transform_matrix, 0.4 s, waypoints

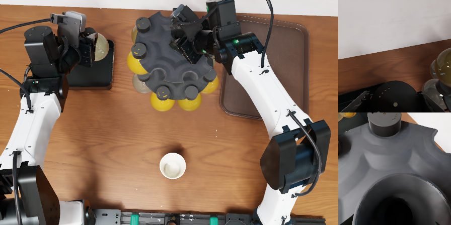R 483 6 231, 45 62 -64, 83 -56 3, 38. L 478 248 253, 88 -25 -41, -27 -96 1, 42. Camera 37 26 905, 33 0 -94, 3 -100 2
right matrix: 0.343 0.825 0.448 0.483 0.545 -0.564 0.621 0.006 0.765 0.031 -0.643 0.231; gripper: 0.038
left matrix: 0.397 -0.273 0.876 0.478 -0.101 -0.962 -0.254 0.248 0.912 0.012 -0.410 0.253; gripper: 0.042

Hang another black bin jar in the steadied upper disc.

right gripper: 0.032
left matrix: 0.379 -0.348 0.857 0.411 -0.139 -0.937 -0.319 0.207 0.915 0.001 -0.404 0.265; gripper: 0.037
